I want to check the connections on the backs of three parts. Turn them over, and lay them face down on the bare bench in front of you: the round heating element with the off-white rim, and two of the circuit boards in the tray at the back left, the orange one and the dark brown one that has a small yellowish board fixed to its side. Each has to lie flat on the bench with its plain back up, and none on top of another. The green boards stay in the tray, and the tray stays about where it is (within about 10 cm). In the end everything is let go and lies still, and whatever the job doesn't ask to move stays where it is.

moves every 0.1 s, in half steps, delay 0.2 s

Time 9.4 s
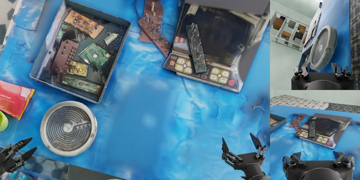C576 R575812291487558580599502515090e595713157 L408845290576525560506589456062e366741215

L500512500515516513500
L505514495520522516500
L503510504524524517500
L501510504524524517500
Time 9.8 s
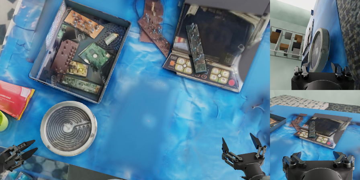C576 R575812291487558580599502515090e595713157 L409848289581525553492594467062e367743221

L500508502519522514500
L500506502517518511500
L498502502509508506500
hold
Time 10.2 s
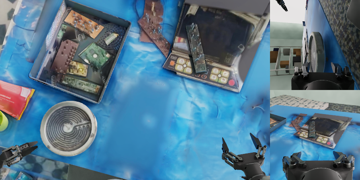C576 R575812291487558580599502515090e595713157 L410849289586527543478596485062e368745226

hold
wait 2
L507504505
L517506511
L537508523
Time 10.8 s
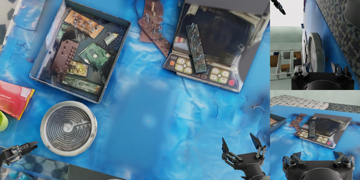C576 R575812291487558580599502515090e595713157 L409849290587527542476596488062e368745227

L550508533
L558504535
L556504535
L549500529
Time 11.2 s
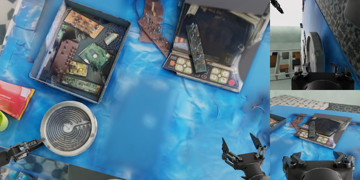C576 R575812291487558580599502515090e595713157 L416852293586528542475596487062e370747228

L542498524
L528498517
L519498512
L510490510500500500486
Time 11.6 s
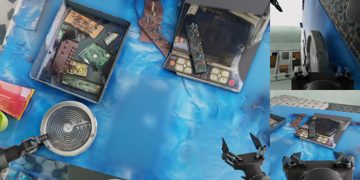C576 R575812291487558580599502515090e595713157 L425853298587528542475596488062e371749228

L510482508500500500486
L511472506500500498479
L513468505500500498486
L513466503502502498460
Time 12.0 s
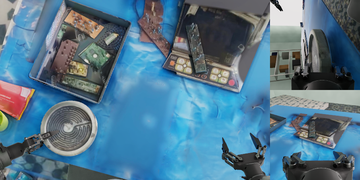C576 R575812291487558580599502515090e595713157 L427851299586528542475596487048e370748228

L513468501502502498461
L507472496500500500470
L505472493500500500471
L503460495502500498471
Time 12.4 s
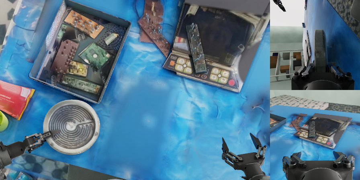C576 R575812291487558580599502515090e595713157 L429846299587528541475596487030e366743226

L503450504
L489430494500504502490
L476416483498508509490
L473424477495514515490
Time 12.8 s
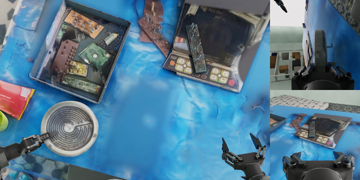C576 R575812291487558580599502515090e595713157 L427839297586530541473595486030e361735224

L483438475493518518490
L492458481493516516490
L498470490494514511490
L505482497499506504490
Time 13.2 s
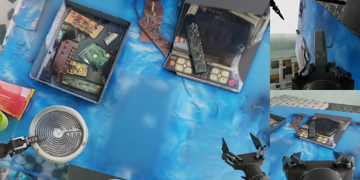C576 R575812291487558580599502515090e595713157 L420828292584544531459590485030e351716227

L507488503
L507492503
L505492505
L506492507
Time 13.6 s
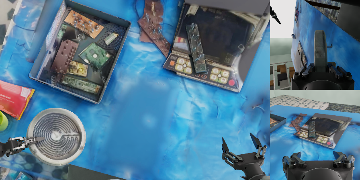C576 R575812291487558580599502515090e595713157 L420826291583548527454588485030e348709230

L506492507
L506492507
L506492507
L510490508493494497490
L512490508485486497490
L520492506477482499490
L529494502471478500490
L535488503469476500490
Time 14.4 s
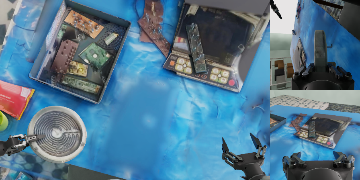C576 R575812291487558580599502515090e595713157 L421826293582550529456586475030e348707231

L537484501471476498490
L536484499471476498490
L537484501469476500490
L537482501469478500490
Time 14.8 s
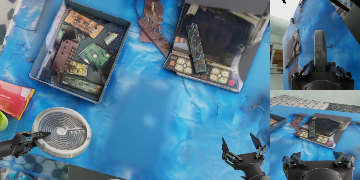C576 R575812291487558580599502515090e595713157 L425825294575557532463578449030e347702233

L539478500471478498490
L539478500471476498490
L537478501471476500490
L539476500471478500490
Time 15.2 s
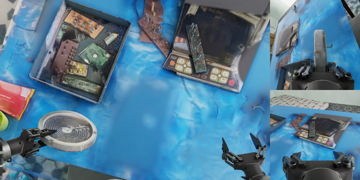C576 R575812291487558580599502515090e595713157 L431822294569565532475563427030e346697237

L539476502471478498490
L538476504473476497490
L536478507473476499490
L538480504471478500490
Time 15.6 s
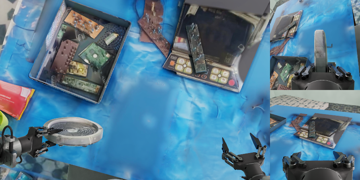C576 R575812291487558580599502515090e595713157 L437819294562573529490544411030e346696238

L540480506471476498490
L538484508473476497490
L538486508473476497490
L537488509473476497490
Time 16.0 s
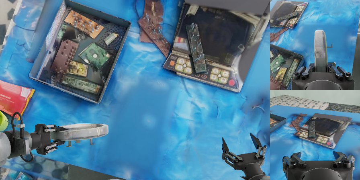C576 R575812291487558580599502515090e595713157 L442817294557579524505526404030e346700236

L537488509474476495490
L537492509476476491490e521564481
L536494507475476489490e521560483
L530498508476476484490
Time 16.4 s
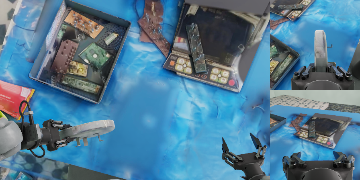C576 R575812291487558580599502515090e595713157 L449816295554582516525503403030e350714232

L531500510478476482490
L528504506476474481490
L530504506477474478490
L528508506477474478490e513524495
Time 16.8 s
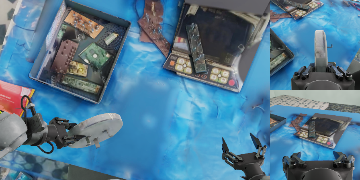C576 R575812291487558580599502515090e595713157 L455816295561579512541482411030e354724229

L529512500475474479490e512520500
L529514500478476480490
L531514502477476478490
L531516500477476478490
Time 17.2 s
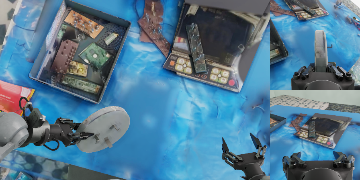C576 R575812291487558580599502515090e595713157 L460817296568572512552464422030e356729227

L529518500477474478490e515524495
L529522500475474479490e514520499
L529528500477476478490
L531530502477476478490
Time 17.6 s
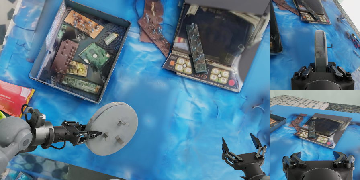C576 R575812291487558580599502515090e595713157 L467820297576563515557444440030e361736224

L530532498477476476490
L528536496475474477490e524528495
L524538497475474477490e520524500
L522538497477476478490
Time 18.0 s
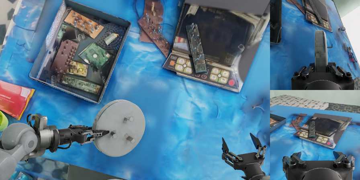C576 R575812291487558580599502515090e595713157 L473827297583553520556425464030e368744221

L522534499477476478490
L518534498477474478490
L514534497477474476490e529524492
L510532498477474476490e525520495
